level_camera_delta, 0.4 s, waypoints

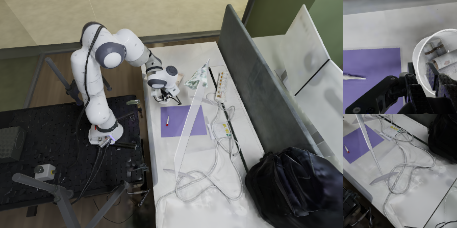R -59 1077 805, -18 97 17, 1 -17 98, 24. Camera 1185, 0 85 53, 100 0 0

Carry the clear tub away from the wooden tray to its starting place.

R498537505501500499499
